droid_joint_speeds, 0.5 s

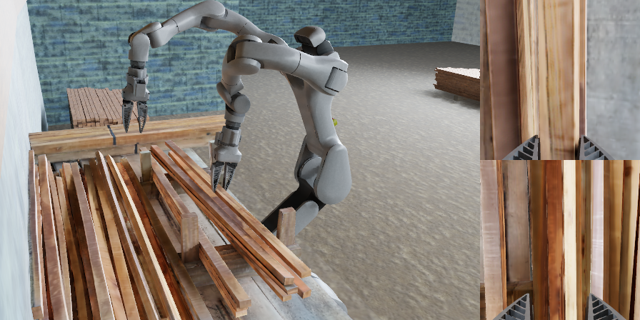R joints 65 -37 -145 -86 46 -25 64, 452 -287 340, 13 -1 -99, 99 -2 13, 47. L joints -42 4 119 -119 -130 52 39, 189 -32 147, 22 1 -97, -97 -4 -22, 32. Base. Camera 756 1646 908, -34 -88 -34, -93 36 0

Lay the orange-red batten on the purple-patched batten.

[0.00, 0.00, 0.00, 0.00, 0.00, 0.00, 0.00, 0.61, 0.10, -0.04, 0.06, 0.03, 0.07, -0.06, 0.03, 1.00, 0.000, 0.000, 0.000]
